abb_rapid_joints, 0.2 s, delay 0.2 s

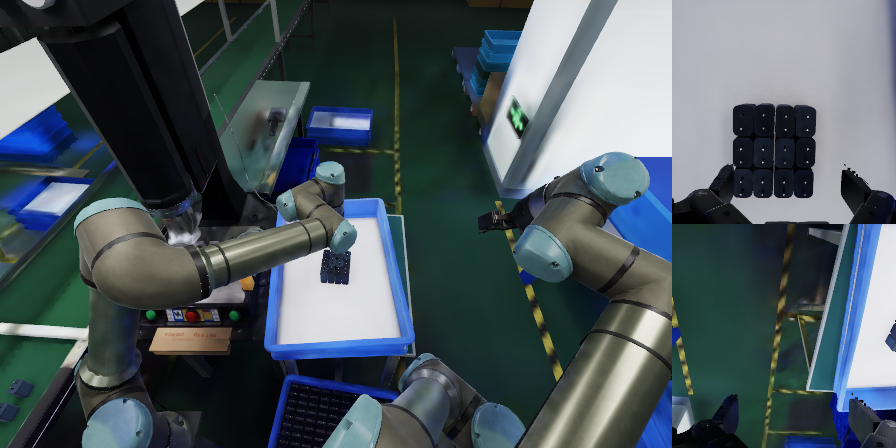R joints 45 -127 111 -95 -70 -40, 376 -438 444, 47 2 -88, -1 100 2, 88. L joints 41 -61 81 -109 -92 -43, 531 -38 168, -4 0 -100, 9 100 0, 87. Camera -115 -68 997, 67 2 -74, 1 -100 -1
T_ROB_R: MoveAbsJ [45.5,-127.1,111.1,-95.2,-70.0,-40.2], vmax, fine, tool0;
T_ROB_R: g_MoveTo 87.5;
T_ROB_L: MoveAbsJ [40.8,-61.1,80.7,-108.8,-92.1,-43.4], vmax, fine, tool0;
T_ROB_L: g_MoveTo 86.9;

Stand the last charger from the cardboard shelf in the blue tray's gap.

T_ROB_R: g_MoveTo 87.6;
T_ROB_L: MoveAbsJ [39.5,-64.6,80.4,-105.9,-91.0,-44.8], vmax, fine, tool0;
T_ROB_L: g_MoveTo 87.6;
